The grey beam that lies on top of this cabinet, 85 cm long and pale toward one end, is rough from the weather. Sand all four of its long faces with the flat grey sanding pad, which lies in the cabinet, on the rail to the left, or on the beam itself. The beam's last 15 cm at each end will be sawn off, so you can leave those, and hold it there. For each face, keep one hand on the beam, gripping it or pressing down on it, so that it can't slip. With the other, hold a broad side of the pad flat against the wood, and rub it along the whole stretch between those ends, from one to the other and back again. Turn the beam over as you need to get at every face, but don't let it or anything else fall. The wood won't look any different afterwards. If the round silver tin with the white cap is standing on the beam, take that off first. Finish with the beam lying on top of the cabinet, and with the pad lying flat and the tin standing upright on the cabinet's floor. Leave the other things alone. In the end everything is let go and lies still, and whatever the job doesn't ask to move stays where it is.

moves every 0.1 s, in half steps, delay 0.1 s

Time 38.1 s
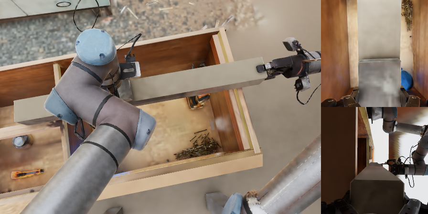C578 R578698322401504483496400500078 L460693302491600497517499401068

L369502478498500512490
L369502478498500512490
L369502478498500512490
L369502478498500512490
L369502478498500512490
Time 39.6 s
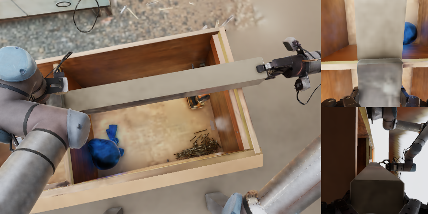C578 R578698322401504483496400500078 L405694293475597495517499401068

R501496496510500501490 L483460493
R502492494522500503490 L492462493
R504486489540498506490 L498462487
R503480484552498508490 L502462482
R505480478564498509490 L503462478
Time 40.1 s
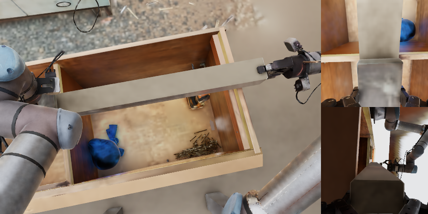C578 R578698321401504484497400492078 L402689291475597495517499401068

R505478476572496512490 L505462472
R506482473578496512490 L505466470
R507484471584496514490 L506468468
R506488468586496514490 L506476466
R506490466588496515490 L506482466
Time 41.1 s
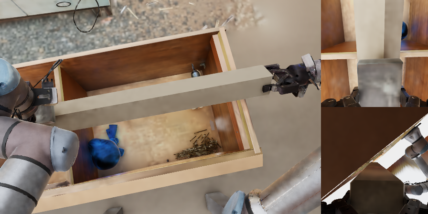C578 R579695312402504483511440421078 L404684282475597495517499401068

R508516469584496514490 L508526469
R506520473579496514490 L507528471
R506520475576498513490 L506530473
R504520480563498511490 L505528476
R503518482553498510490 L504524480
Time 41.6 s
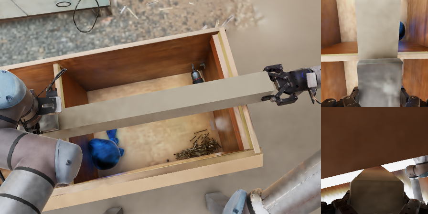C578 R580698308402504483516479403078 L405688277475597495517499401068

R502514488537498507490 L502516486
R502510494524500505490 L500508492
R501506496512500502490 L499502496
hold
hold
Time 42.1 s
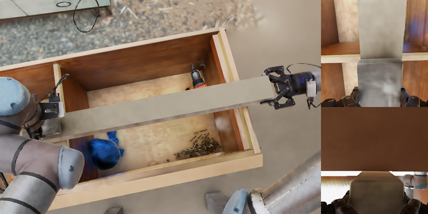C578 R581700306402504483517499402078 L406691275475597495517499401068

hold
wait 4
L505510497499498497490
L511522493499498496490
L516526495501498490490
L522530496502498486490
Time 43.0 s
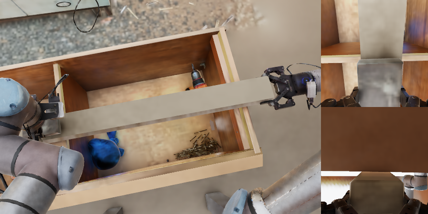C578 R581700306402504483517499401078 L406691275475597495517500402068

L528526498504498480490
L531520501503500476490
L556514507503500478490
L582508513502500482490
L603504518503500484490
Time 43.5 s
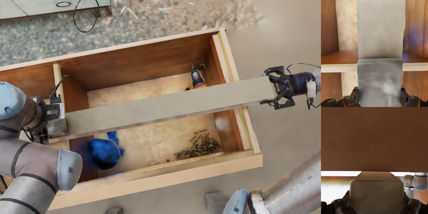C578 R581700306402504483517499401078 L411694275485599497518500402068

L619502520502500486490
L627498523502500488490
L631498522502500488490
L633498523502500488490
L633496523502500488490
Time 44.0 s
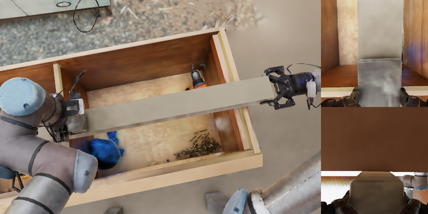C578 R581700306402504483517499401078 L428694278492600498518499402068

L633496523502500488490
L635496523502500488490
L635496523502500488490
L635498523502500488490
L633498523502500488490
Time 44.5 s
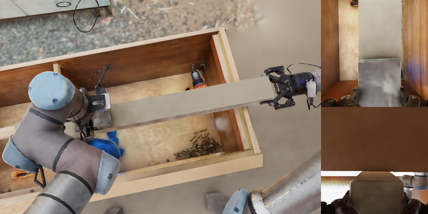C578 R581700306402504483517499401078 L448693282498600499518499402068

L633498523502500488490
L633496523502500488490
L633496523502500488490
L635496523502500488490
L635498523502500488490
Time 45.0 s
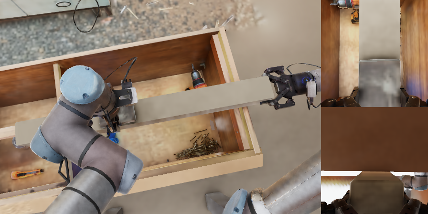C578 R581700306402504483517499401078 L467692285504600500518499402068

L635498523502500488490
L633498523502500488490
L633498523502500488490
L633496523502500488490
L633496523502500488490
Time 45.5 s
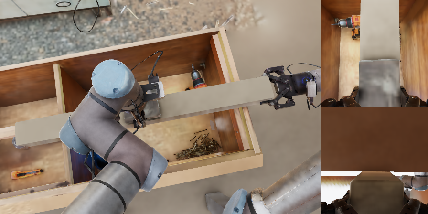C578 R581700306402504483517499401078 L487692289510599501518499402068

L634496521502500488490
L636498521502500488490
L636498521502500488490
L635498523502500488490
L633498523502500488490
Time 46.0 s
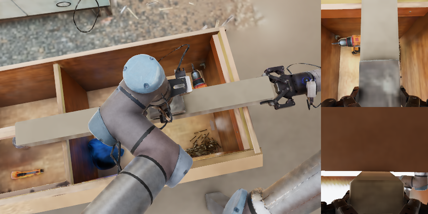C578 R581700306402504483517499401078 L507691293516599503518499402068

L633498523502500488490
L633498523502500488490
L634498521502500488490
L634498521502500488490
L634498521501502490490
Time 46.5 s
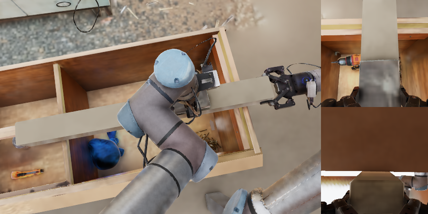C578 R581700306402504483517499401078 L527690296522597504518499402068

L634498521501502490490
L633498523501502490490
L633498523502500488490
L633498523502500488490
L634498521502500488490
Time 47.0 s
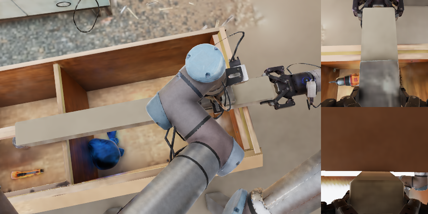C578 R581700306402504483517499401078 L547689300528596505518499402068

L602500515501500490490
L570502509500500494490
L541502504
L522504503
L513504500
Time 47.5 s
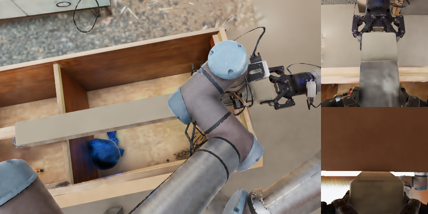C578 R581700306402504483517499401078 L560689302532595505518499402068

L506504500
L503504499
L501504498
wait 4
L490502497497500516490
L482502497494500534490
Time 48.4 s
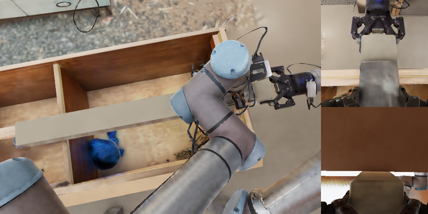C578 R581700306402504483517499401078 L562689302532595505518499402068

L452502491495500536490
L424502489494500532490
L400502484497500524490
L382502482498500518490
L374502482498500514490
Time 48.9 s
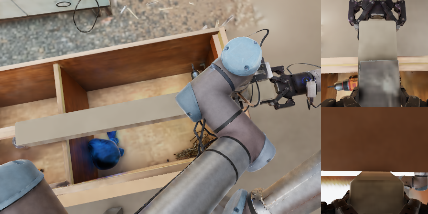C578 R581700306402504483517500401078 L555690300518598502518499402068

L370502480498500512490
L370502480498500512490
L371502479498500512490
L371502479499500510490
L371502479499500510490
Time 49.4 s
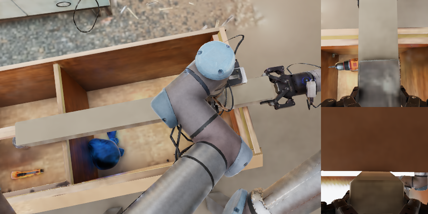C578 R581700306402504483517500401078 L536691297512599501518499402068

L371502479499500510490
L370502480499500510490
L370502480498500512490
L370502480498500512490
L371502479498500512490
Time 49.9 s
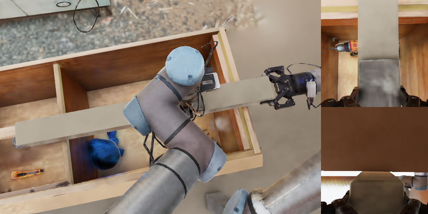C578 R581700306402504483517500401078 L517691294506600500518499402068

L371502479499500510490
L371502479499500510490
L371502479499500510490
L371502479499500510490
L371502479499500510490
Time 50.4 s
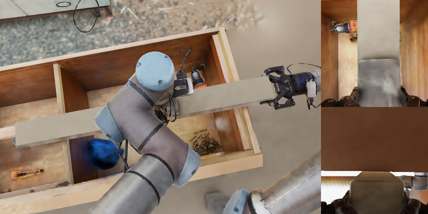C578 R581700306402504483517500401078 L498692290501600499518499402068

L371502479498500512490
L371502479498500512490
L371502479498500512490
L371502479499500510490
L371502479499498510490
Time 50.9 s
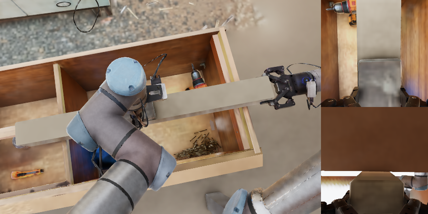C578 R581700306402504483517500401078 L479693287495600498518499402068

L371502479499498510490
L371502479499500510490
L371502479498500512490
L371502477498500512490
L371502477498500512490
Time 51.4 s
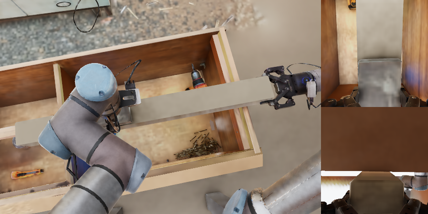C578 R581700306402504483517500401078 L460693284490599497518499402068

L371502477499500510490
L371502477499500510490
L371502479499500510490
L371502479498500512490
L371502479498500512490
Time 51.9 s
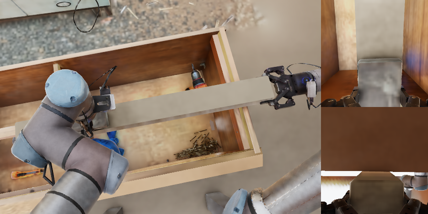C578 R581700306402504483517500401078 L441694280484599496518499402068

L371502477498500512490
L371502477498500512490
L371502477499500510490
L371502477499500510490
L371502477499500510490
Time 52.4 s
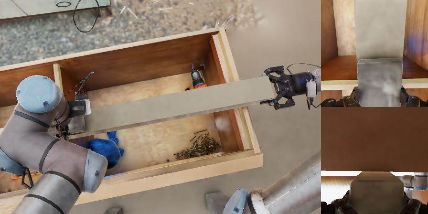C578 R581700306402504483517500401078 L422695277479598495518499402068

L391492481500500508490
L411484485500500506490
L442472490
L466462496
R499496497510500503490 L483462495
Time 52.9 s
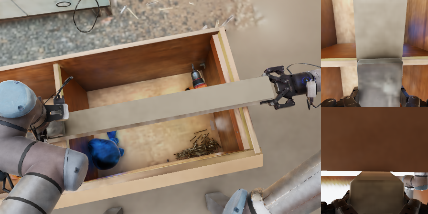C578 R581700306402504483517500401078 L407694274475597494518499402068

R500492494522498505490 L494462494
R502484488537498507490 L500462487
R503480484551498510490 L502462482
R503476478563496511490 L505462478
R503476476571496514490 L506462475
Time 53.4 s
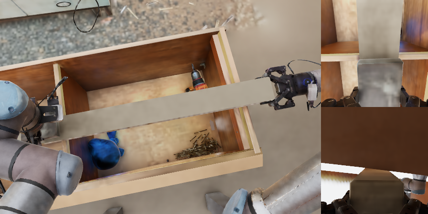C578 R581698305402504483518513402078 L406689272475597494518499402068

R505478472577496514490 L505466470
R507480471583496515490 L506468468
R508484469585496516490 L506474468
R508488467588496515490 L508480467
R509492465588496515490 L508488467
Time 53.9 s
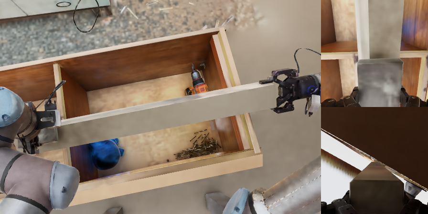C578 R582695301402504482517552416078 L407684268474597494518499402068

R509496465588496515490 L508496467
R509502465588496515490 L508506467501498498490
R509506465587496517490 L508512467
R509510465587496517490 L508520469
R508514467585496516490 L508524469
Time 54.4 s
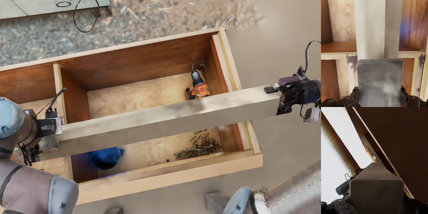C578 R583695297402504482513585449078 L408684263475597494518499402068

R506516468579496514490 L507528471
R505518472576496513490 L506530473
R505518476563496511490 L505528476
R504518480553496510490 L504524480
R503514484537496507490 L502516486
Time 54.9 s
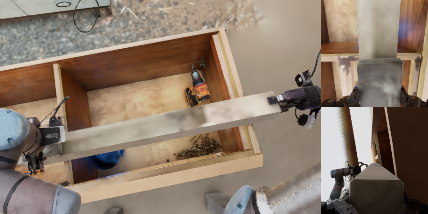C578 R584697293402504482507599487078 L409689258475597494519498402068

R501512490524498505490 L502508492
R500508492512498502490 L501504498
R499506496506500502490
R501504496
R501502498
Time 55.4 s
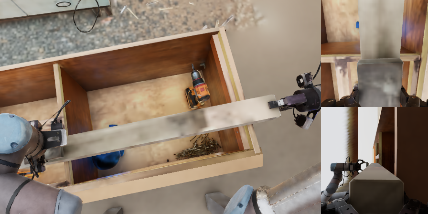C578 R584698291402504481504600500078 L410690257475597494519499402068

R501502498
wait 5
L505512497501498498490
L510524495
L516530495502498492490
L522532496502500488490
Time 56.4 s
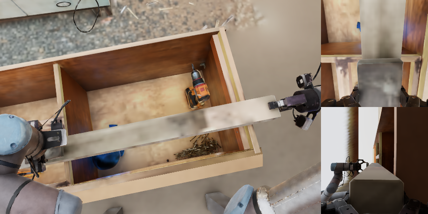C578 R584698291402504482504600500078 L410691257476597495519499402068

L527526500504500480490
L530520503503500476490
L556512509503500478490
L582508513502500480490
L603502518503500484490
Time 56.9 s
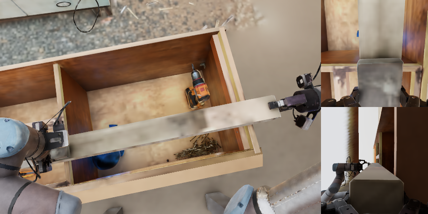C578 R584698291402504482504600500078 L415694257485599496519499402068

L621500521502500486490
L628496525502500486490
L633496525502500488490
L633494525502500488490
L633494525502500488490
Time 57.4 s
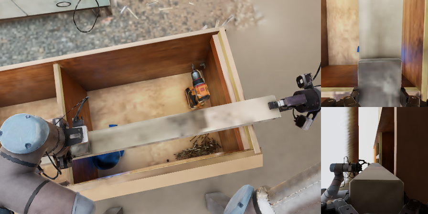C578 R584698291402504482504600500078 L432694260492600498519499402068

L633494525502500488490
L635494525502500488490
L635494525502500488490
L635494525502500488490
L635494525502500488490
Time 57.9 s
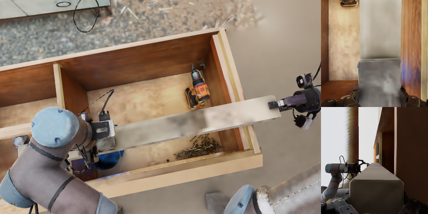C578 R584698291402504482504600500078 L451693264498600499520499402068

L635494525502500488490
L635496525502500488490
L635496523502500488490
L635496523502500488490
L635494523502500488490
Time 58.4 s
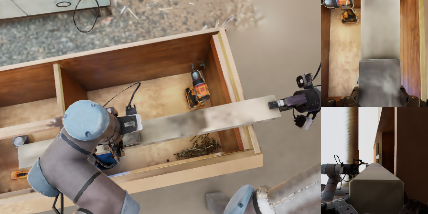C578 R584698291402504482504600500078 L471693268505600500520499402068

L635494523502500488490
L635494525502500488490
L635494525502500488490
L633496525502500488490
L633496523502500488490
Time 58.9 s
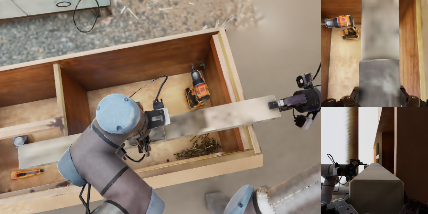C578 R584698291402504482504600500078 L491692272511599501520499402068

L633496523502500488490
L635496523502500488490
L635496523502502488490
L635496523502502488490
L635496523502502488490
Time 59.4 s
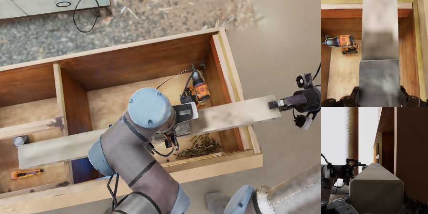C578 R584698291402504482504600500078 L510691276517599503520499402068

L635494523502500488490
L633494525502500488490
L633494525502500488490
L633496523502500488490
L635496523502500488490
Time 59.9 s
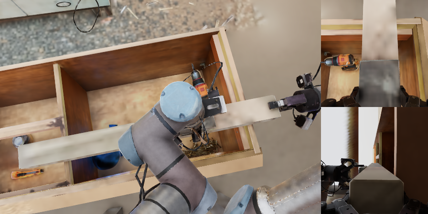C578 R584698291402504482504600500078 L530690280523597504519499402068

L635496523502500488490
L635496523502500488490
L633496523502500488490
L633496523502500488490
L633496523502500488490
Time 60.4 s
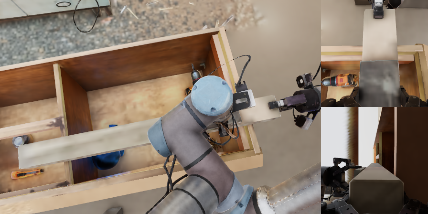C578 R584698291402504482504600500078 L550689284529596505519499402068

L602498517502500492490
L572500510
L542502505
L523502501
L511502499
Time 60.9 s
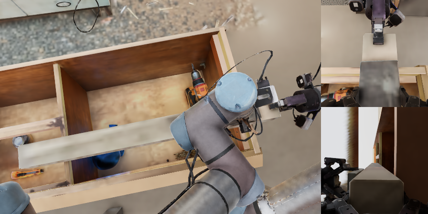C578 R584698291402504482504600500078 L564688286533594506520499402068

L506504500
L504504499
hold
hold
hold
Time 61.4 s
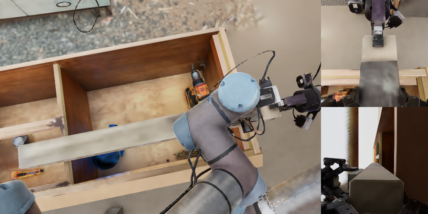C578 R584698291402504482504600500078 L565688286533594506519500402068

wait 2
L490500497495500515490
L481500494492500531490
L451502489492500533490
L423502484495500530490
L401504482495500524490
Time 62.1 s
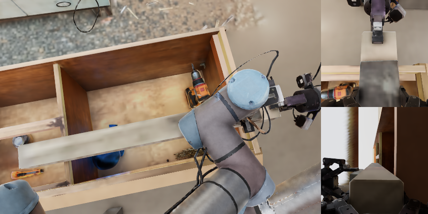C578 R584698291402504482504600500078 L563689285525597504519499402068

L383502478497502518490
L375502478498500514490
L373502477498500512490
L371502477498500512490
L371502477499500510490
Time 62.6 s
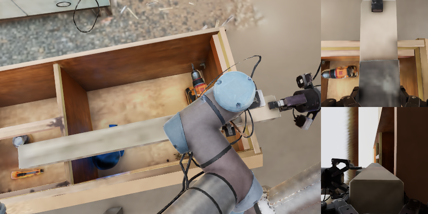C578 R584698291402504482504600500078 L547689282515599502519499402068

L371504477499500510490
L371504477499500510490
L371504477498500512490
L371504477498500512490
L371504477498500512490
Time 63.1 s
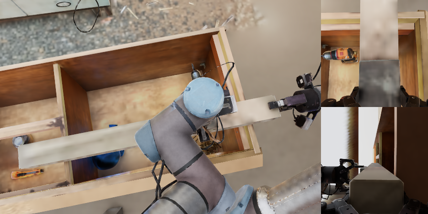C578 R584698291402504482504600500078 L528690279510600501519499402068

L371504477496500511490
L371504477497500510490
L372504475497500510490
L372504475499500510490
L370504474499500510490
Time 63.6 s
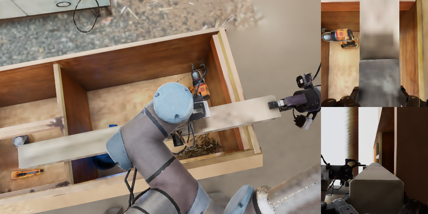C578 R584698291402504482504600500078 L509691275504600500519499402068

L372504475498500512490
L372504475498500512490
L371504477498500512490
L371504477498500512490
L369504476499500510490
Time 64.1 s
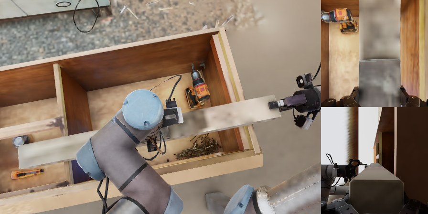C578 R584698291402504482504600500078 L490692271498600499519499402068

L370506474499500510490
L370506474497500510490
L372506475497500510490
L372506475496500511490
L372504475498500512490
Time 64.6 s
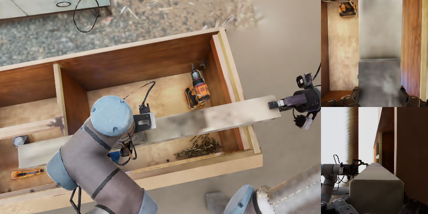C578 R584698291402504482504600500078 L471693268493600498519499402068

L372504475498500512490
L372504475498500512490
L372504475499500510490
L372504473499500510490
L372506473499500510490
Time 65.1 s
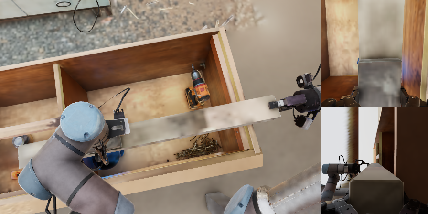C578 R584698291402504482504600500078 L452694264487599497519499402068

L372506473498500512490
L370506472496500511490
L370506474496500511490
L370506474496500511490
L372504473496500511490
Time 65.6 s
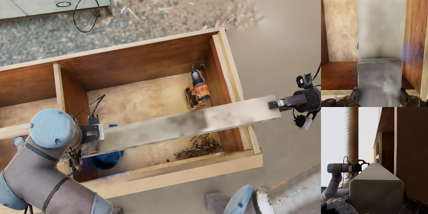C578 R584698291402504482504600500078 L433695261482598496519499402068

L372504473498500512490
L372504473499500510490
L392496477500500508490
L412486481
L443474488
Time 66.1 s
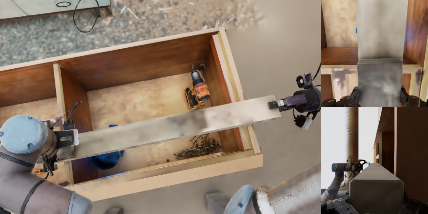C578 R584698291402504482504600500078 L415695257476597495519499402068

L467464492
R499496496510498501490 L484464491
R500492494522498503490 L494466492
R502486488540498506490 L498466485
R503480482553498510490 L502466480
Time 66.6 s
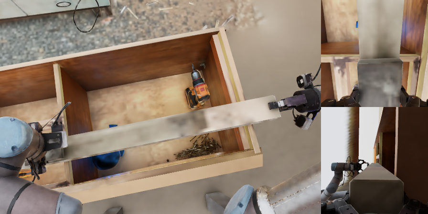C578 R584698291402504481503600503078 L410691255475597494519499402068

R505478478565496512490 L505466476
R506476475571496514490 L506466473
R507478471577496514490 L507468471
R506478466581496515490 L508470467
R507484464585496516490 L507478464
